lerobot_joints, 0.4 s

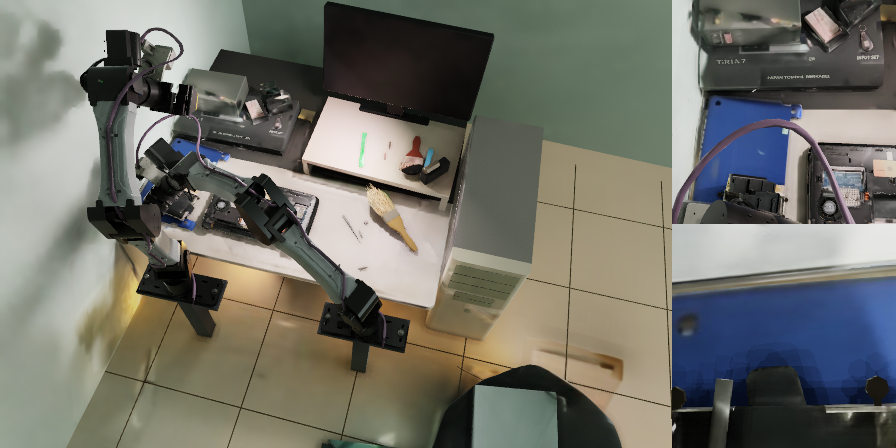R joints 67 151 132 -36 -10 -11, 225 369 36, 7 60 -80, 99 -15 -2, 82. L joints 15 78 112 -86 10 12, 276 275 375, 62 -2 -78, 0 -100 2, 94. Camera -473 -274 1284, 49 12 -86, 23 -97 0
{"right_j1.pos": 66.9, "right_j2.pos": 150.5, "right_j3.pos": 132.2, "right_j4.pos": -35.8, "right_j5.pos": -9.8, "right_j6.pos": -11.2, "right_grip.pos": 87, "left_j1.pos": 15.1, "left_j2.pos": 77.7, "left_j3.pos": 111.7, "left_j4.pos": -86.5, "left_j5.pos": 10.4, "left_j6.pos": 11.7, "left_grip.pos": 100}

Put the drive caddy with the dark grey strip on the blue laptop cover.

{"right_j1.pos": 67.1, "right_j2.pos": 152.0, "right_j3.pos": 132.9, "right_j4.pos": -34.4, "right_j5.pos": -8.6, "right_j6.pos": -11.0, "right_grip.pos": 49, "left_j1.pos": 15.1, "left_j2.pos": 77.7, "left_j3.pos": 111.7, "left_j4.pos": -86.5, "left_j5.pos": 10.4, "left_j6.pos": 11.7, "left_grip.pos": 100}
